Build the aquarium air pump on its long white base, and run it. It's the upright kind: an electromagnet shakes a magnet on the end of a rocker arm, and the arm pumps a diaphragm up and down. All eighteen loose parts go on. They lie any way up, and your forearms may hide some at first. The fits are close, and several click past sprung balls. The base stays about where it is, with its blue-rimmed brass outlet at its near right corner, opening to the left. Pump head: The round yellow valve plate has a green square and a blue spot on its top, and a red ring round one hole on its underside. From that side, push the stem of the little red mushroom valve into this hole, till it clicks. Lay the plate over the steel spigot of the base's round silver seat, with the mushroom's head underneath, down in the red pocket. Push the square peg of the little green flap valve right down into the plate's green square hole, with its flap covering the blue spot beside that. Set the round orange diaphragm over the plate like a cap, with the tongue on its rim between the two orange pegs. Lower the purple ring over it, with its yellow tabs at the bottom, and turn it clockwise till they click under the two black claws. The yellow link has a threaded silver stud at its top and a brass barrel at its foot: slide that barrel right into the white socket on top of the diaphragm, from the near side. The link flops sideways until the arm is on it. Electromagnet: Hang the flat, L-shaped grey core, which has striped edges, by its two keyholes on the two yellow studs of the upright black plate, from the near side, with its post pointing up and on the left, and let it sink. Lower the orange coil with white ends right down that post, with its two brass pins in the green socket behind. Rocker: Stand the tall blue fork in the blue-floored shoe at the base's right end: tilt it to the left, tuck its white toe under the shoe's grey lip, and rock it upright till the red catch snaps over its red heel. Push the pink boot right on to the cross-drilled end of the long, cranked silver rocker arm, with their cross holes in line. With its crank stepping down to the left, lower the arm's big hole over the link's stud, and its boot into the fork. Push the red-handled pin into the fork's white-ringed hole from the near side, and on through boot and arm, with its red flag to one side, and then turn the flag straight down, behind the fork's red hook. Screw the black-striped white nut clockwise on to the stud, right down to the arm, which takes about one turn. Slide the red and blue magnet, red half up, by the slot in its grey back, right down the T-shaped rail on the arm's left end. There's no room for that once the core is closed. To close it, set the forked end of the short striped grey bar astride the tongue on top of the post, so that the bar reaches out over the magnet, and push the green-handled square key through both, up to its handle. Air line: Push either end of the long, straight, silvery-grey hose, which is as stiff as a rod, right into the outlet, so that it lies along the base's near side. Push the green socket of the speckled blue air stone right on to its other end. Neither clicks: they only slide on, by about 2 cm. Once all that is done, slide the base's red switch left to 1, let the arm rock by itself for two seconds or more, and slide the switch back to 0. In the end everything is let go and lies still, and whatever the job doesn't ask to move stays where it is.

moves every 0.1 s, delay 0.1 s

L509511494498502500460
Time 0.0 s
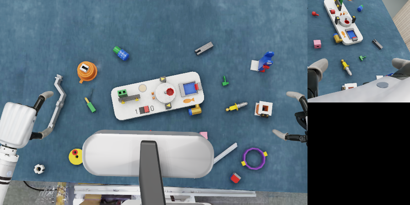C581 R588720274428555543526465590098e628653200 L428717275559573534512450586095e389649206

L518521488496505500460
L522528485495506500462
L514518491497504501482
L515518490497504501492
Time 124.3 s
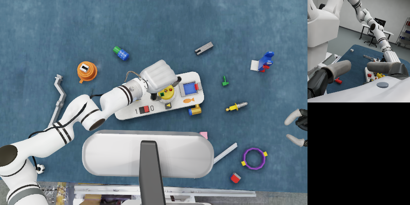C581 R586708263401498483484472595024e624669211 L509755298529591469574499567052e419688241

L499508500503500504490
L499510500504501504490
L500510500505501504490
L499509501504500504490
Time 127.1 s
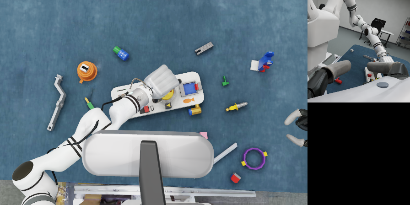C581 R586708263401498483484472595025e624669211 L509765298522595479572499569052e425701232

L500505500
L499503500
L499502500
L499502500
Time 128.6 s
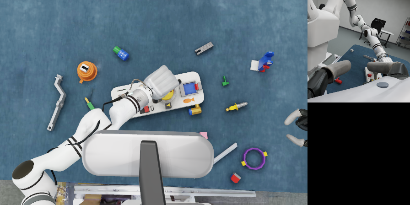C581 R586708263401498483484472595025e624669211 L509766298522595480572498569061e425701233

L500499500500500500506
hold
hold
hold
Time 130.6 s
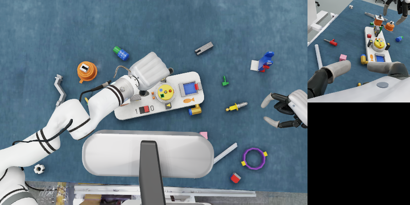C581 R578728277410543490480479596025e624657219 L499734299522595480572498569064e410681238

R491516514500502490500 L477480501
R491517514501502489500 L470485501
R490517514501503489500 L466487501
R489517514500503490500 L465493501
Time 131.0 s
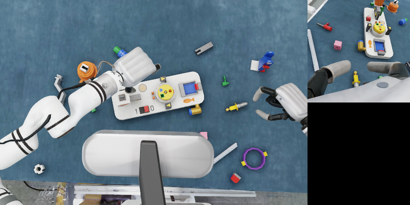C581 R575735283419558493479482596025e623655222 L489726300522596480572498569064e403668236

R489517514500502490500 L463498502
R489517515500502489500 L462501502
R488518514500502489500 L462499503
R488518514499503490500 L466499499497498497500
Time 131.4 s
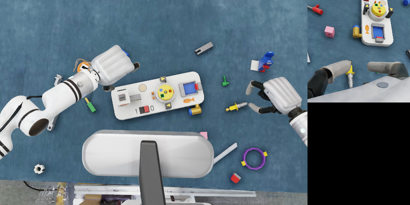C581 R572743289430572496479484596025e622655225 L474725301519596482573498568064e397657230

R487519513499503490500 L466498500498498498500
R487518513500502490500 L465499501
R486519513500502491500 L464499502
R487518513500503491500 L465500501
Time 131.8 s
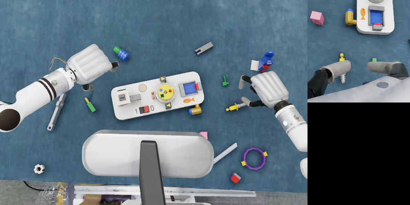C581 R569750295444583499479487597025e620658229 L460725301520596480573499569064e394666221

R486519512499503490500 L465500501
R486519512499503490500 L464501501
R486517512500503492500 L467501501
R490511507500502496500 L480501500
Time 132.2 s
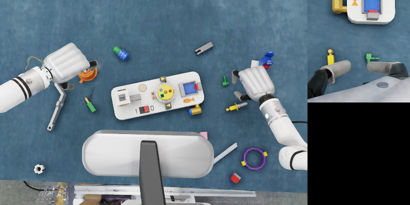C581 R565758301459591501480490598025e614663236 L445725302520596480572499569064e394670217

R493510505499501496500 L484500501
R496510506500501494500 L484499501
R493509506500501495500 L483499501e499496501
R495509504500501496500 L488499501
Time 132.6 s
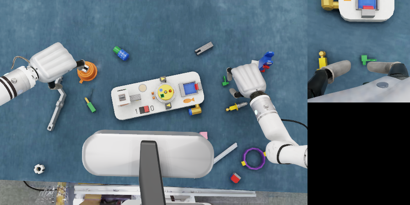C581 R563762304466594501481492598025e610666241 L438725303521596480572499569064e394671217

R496507504500501497500 L489500500
R497506503500501497500 L491500500
R497505502 L492499501
R497505502500501498500 L493499502
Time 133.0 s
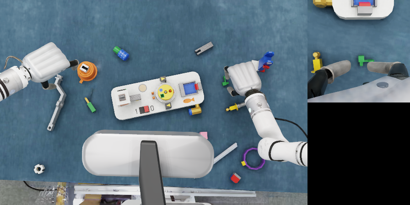C581 R562764306470596502482492598025e606668244 L433725303521596480572499569064e394670217

R498505502500500497500 L493499501
R496504502 L493499501
R498503501 L496500501
R499502500
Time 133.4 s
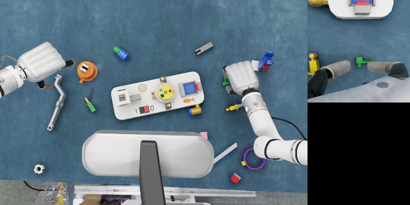C581 R561765307473596502482493598025e604669245 L431725303521596480572499569064e394670218

hold
R499501499
R499501499
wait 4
R499510499500502499500
R499518499500503499500
R497520498499503500500
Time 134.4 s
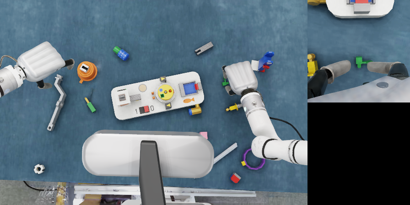C581 R561769307474596502483493598025e603672245 L431725303521596480572499569064e394670218

R499512499
R500509500
R502509501
R501509500
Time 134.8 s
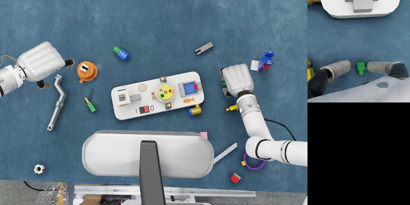C581 R560773307474596502485494599025e601676245 L431725303521596480572499569064e394670218

R500508500
R500506500
R501506500
R500507500
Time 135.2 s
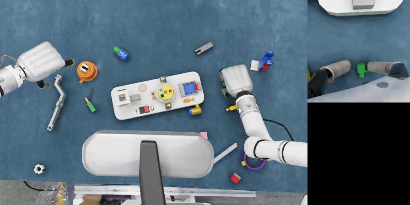C581 R560776307474596502485494599025e600678245 L431725303521596480572499569064e394670218

R500506500
R500503500
hold
hold
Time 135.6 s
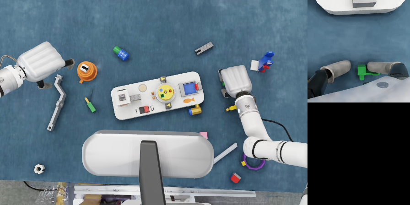C581 R560778307474596502485494599025e599680244 L431725303521596480572499569064e394670218

hold
R501501500500500500472
R501502500500500500472
R500501499500500500493
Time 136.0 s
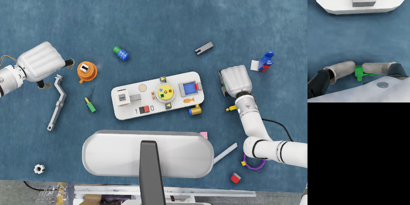C581 R561778307474596502485494599010e599680244 L431725303521596480572499569064e394670218

R500501499500500500495
R500501499500500500495
R500501499500500500495
R499486499 L506499498495497496473
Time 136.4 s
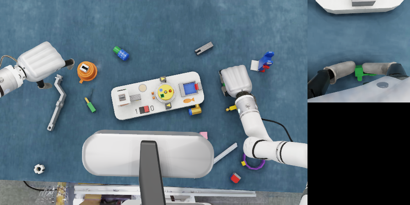C581 R561778307474596503485493599010e599679244 L431725303521596480572499569064e394670218

R498471498 L512499496490493493473
R500470503501500501495 L509499497492494495487
R492474500500498506495 L509500497493495496500
R482474494499496510495 L512499496490493494500
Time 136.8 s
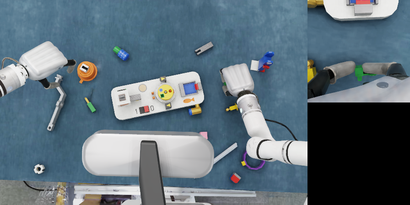C581 R559770306472596502485494599010e602673246 L435724302531591472566501575041e394669219

R482476494500495508495 L511499496491495495500
R482478494500495509495 L510500497492495495500
R477477492499494512495 L512500496491493494500
R478479492499494510495 L510500496492494495500
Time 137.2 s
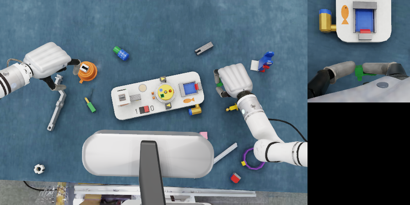C581 R551761303458591498479493598010e606667244 L439724300542583463559506580041e394667220

R479479493499494510495 L511499496491495495500
R476477491499494512495 L512499496490494494500
R479478492500494510495 L510500496491494495500
R478479492500494510495 L510500496491494495500
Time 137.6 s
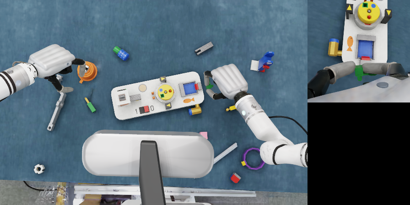C581 R541753299444582492473490596010e609664242 L444724298552574456553513584041e394665221

R476477492500493512495e508500491 L512499496490493494500
R477479492500494511495e507501492 L511500496492494495500
R479480492500494510495 L511500496492495495500
R476477492499494512495 L512500495490494494500
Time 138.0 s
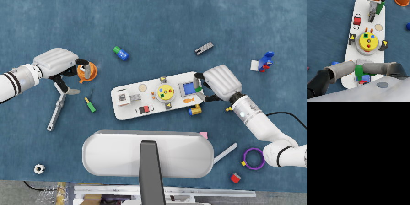C581 R531744296432572486467487593010e611664240 L449723297562563453546520586041e394664222

R479479493500494510495 L511500496491494495500
R479480493500494510495 L510500496491494495500
R476479491500494511495 L512499496490493494500
R478480492500494510495 L511500496491494495500
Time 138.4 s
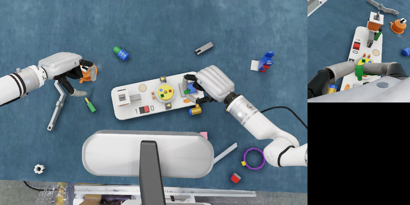C581 R522736292422559479462483591010e611665239 L454723295571550451540529587041e394662223

R477479492500494511495 L511500495492494495500
R475478492500494512495 L512499495491493494500
R476479492500494511495 L510500495491494495500
R476479492501494511495 L510501496491495495500
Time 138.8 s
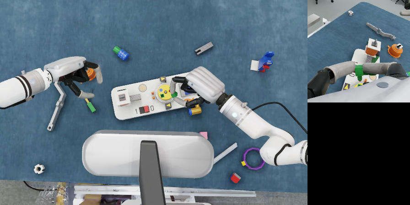C581 R511727288415544471458477588010e609667241 L459722293580536453533538586041e394661224

R474477491500494512495 L512500496490494494500
R476479491500494511495 L511500496491494494500
R476479492500494511495 L512500495491494494500
R474478491500494512495 L513499495490493494500
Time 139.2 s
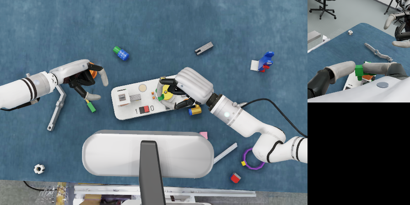C581 R503720285412531464456472585010e606670243 L463722292586524455530546583041e394660225

R476479490500494511495 L511500495491494495500
R487488495501497506495 L512500495490493494500
R496496500 L515500494488491492500
L518500493487491491500
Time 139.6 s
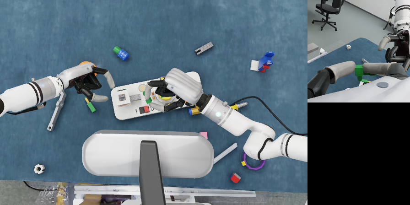C581 R496714282411521459454467582010e602673245 L468721290592510463526556579041e394660225

R500498501 L517500493486491491500
R500498500 L517500493486491491500
R500498500 L518499493486491492500
L517499493486491492500
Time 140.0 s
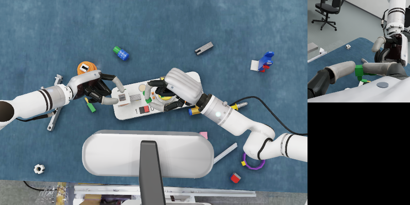C581 R496714283411521459454466582010e602673245 L475721288597491476524568569041e395660225

L517500493487491491500
L516500493488492492500
L514500494489493493500
L511500495491494495500
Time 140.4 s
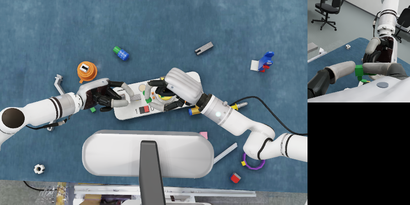C581 R496714283411521459454466582010e602673245 L482720285597477491524577559041e395659226

L506501497495497497500
L505500497496498498500
L505500498495496497500
L507500496494496496500
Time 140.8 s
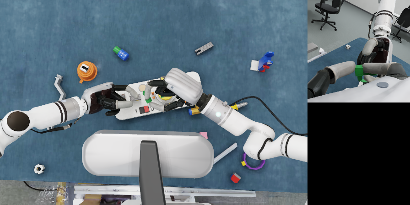C581 R496714283411521459454466582010e602673245 L485720285596472499525581554041e395659226

L507500496494496496500
L507500496494496496500
L504500497497498498500
L502501499
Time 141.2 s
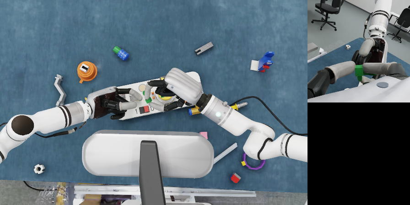C581 R496714283411521459454466582010e602673245 L487720283594467506526583549041e395659227

hold
hold
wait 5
L506496501
L512493502499499501500
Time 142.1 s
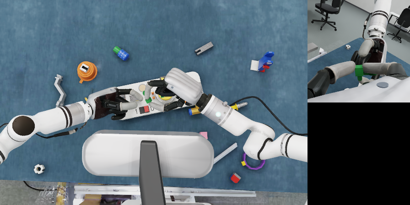C581 R496714283411521459454466582010e602673245 L488720283594467506526584548041e395659227

L512492502
L509495501
L507496502
L506496501500499500500
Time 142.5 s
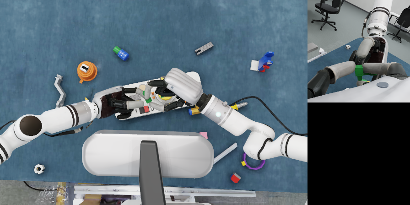C581 R496714283411521459454466582010e602673245 L492717284594468507525584548041e397655230

L506497501
L506497501
L506497501
L504498501
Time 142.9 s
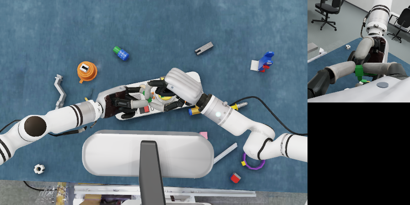C581 R496714283411521459454466582010e602673245 L495716284594468508525584548041e398654232

hold
hold
hold
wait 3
L500500500500500500460
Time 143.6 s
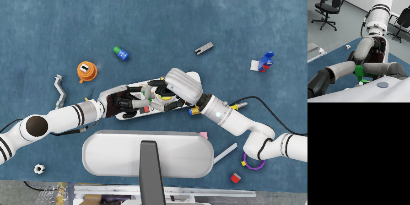C581 R496714283411521459454466582010e602673245 L496716284594468508524584548041e398653233

L500500500500500500460
L500500500500500500479
L500500500500500500479
L500500500500500500479
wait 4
R499500500500500500520
R500500500500500500520
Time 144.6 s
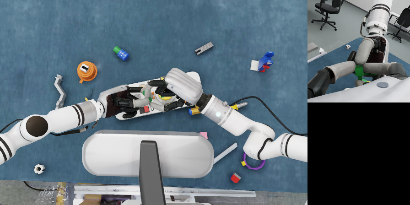C581 R496714283411521459454466582010e602673245 L496716284594468508524584548026e398653233

R500500500500500500512
R499500500499500500505 L500500500500500500483
L500500500500500500483
L500500500500500500483
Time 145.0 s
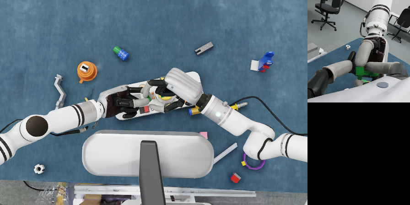C581 R496714283411521459454466582020e602672245 L496716284594468508524584548022e398653233

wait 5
R509491501 L500500500506500503490
R515485502501500500500 L500500501510501505490
R517484503 L500500500510502505490
R512489501 L499500500507501503490
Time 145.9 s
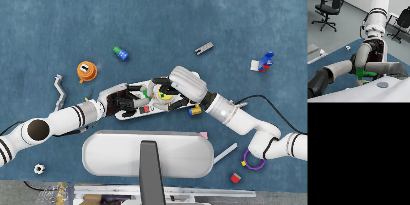C581 R499710283411521459454466582020e604669245 L496716285596471505522581555021e398652233

R508493501507499496500 L499501500510501505490
R506495500513499493500 L499501500515502508490
R505494500516498492500 L500500500517502509490
R505495499515498492500 L500500500517502508490
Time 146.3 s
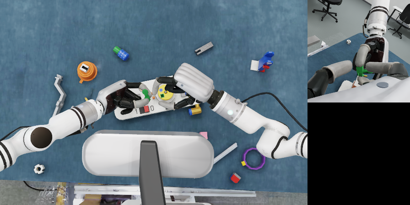C581 R502707283413532462451460577020e607664244 L496716285598479499517571568021e398650233

R504497500513499493500 L499501500517502508490
R502498499511499495500 L499501501517502508490
R502499499511499495500 L500500500517502508490
R502498499511499494500 L500500500517502508490
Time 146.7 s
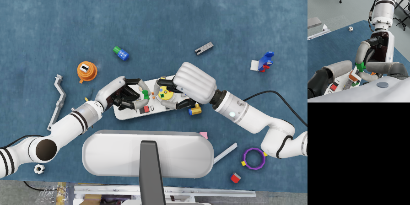C581 R503706283418547467445451568020e608660244 L495716285599491492512554584021e399649234

R502498499512499494500 L501500500517501508490e504503507
R502499499513499494500 L501501501517501508490e504505507
R502499499514498493500 L501501500517502508490
R502499499514498493500 L500500500516502508490
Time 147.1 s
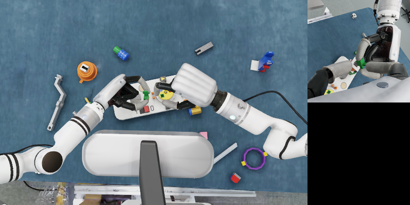C581 R504705283423560476439445558021e609658243 L495716286599505489509532594021e400651236

R501499499515499492500 L500500500516502508490
R501499498515499492500 L500500500517502508490
R502499499515498492500 L500501500517502507490
R502499499517498492500 L499501500517501507490
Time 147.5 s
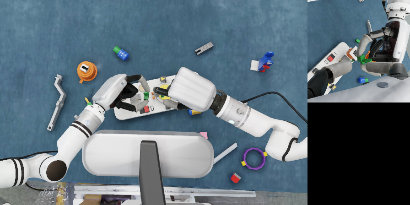C581 R505705283433574491430442543021e610655242 L495716286597521489510506599021e400658236

R501499498517498492500 L498501501517501508490
R501499498516499492500 L499500501516501508490
R502500499516499491500 L499501501517502508490
R502499499516499492500 L499501501517502508490
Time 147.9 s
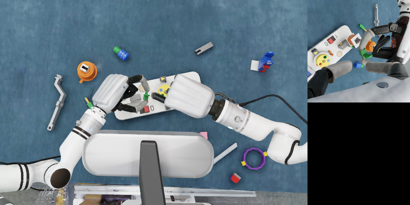C581 R505705283442581507423443528021e611654241 L494717287594532493513485598021e400664234

R502499499516499492500 L499502501517501508490
R502500498516498491500 L499501501517501508490
R501500498516498491500 L499501501517502508490
R502500499516499492500 L499501501517502508490
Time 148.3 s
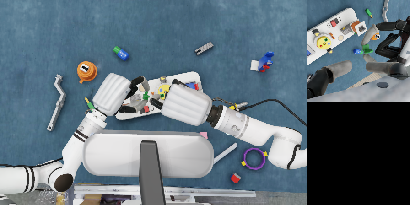C581 R506704282453584526415449513021e612652240 L494717287590543500518463591021e401670233

R502500498516499492500 L499502501517501509490
R502500499516499492500 L499502501517501509490
R500500499509499495500 L499501501517502508490
L499501501517502508490
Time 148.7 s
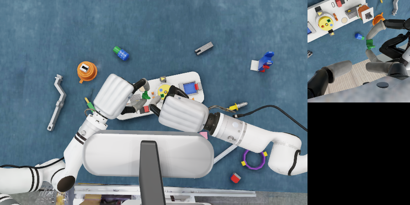C581 R506704282462582544409458501021e614653239 L494717288585552510525444579021e402675232

L500501500510501505490
L500501500503500501490
hold
hold
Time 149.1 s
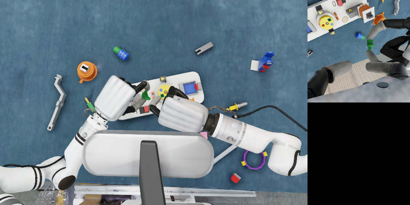C581 R506704282463582544409458501021e614653239 L494717288582555515529436571021e403678232

hold
hold
R489506500500500501500
R480510501501500502500
R477512500
